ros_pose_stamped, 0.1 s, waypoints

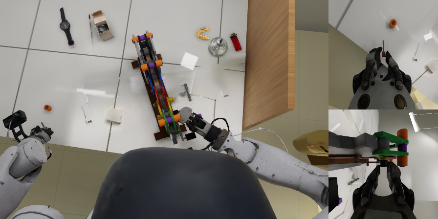R 355 -21 161, 44 90 -2, 2 1 100, 18. L 251 478 66, 43 26 -86, 63 -77 8, 9. Camera 177 14 1030, 21 2 -98, 11 -99 0
right_pose: {position: {x: 0.3554, y: -0.0207, z: 0.1608}, orientation: {x: 0.168, y: 0.694, z: 0.683, w: 0.154}}
right_gripper: {position: 0.0182}
left_pose: {position: {x: 0.2510, y: 0.4781, z: 0.0665}, orientation: {x: -0.907, y: -0.332, z: -0.256, w: 0.049}}
left_gripper: {position: 0.0090}

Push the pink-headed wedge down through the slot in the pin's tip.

right_pose: {position: {x: 0.3559, y: -0.0211, z: 0.1610}, orientation: {x: 0.173, y: 0.695, z: 0.681, w: 0.152}}
right_gripper: {position: 0.0000}
left_pose: {position: {x: 0.2643, y: 0.4556, z: 0.1091}, orientation: {x: -0.888, y: -0.416, z: -0.196, w: -0.019}}
left_gripper: {position: 0.0023}
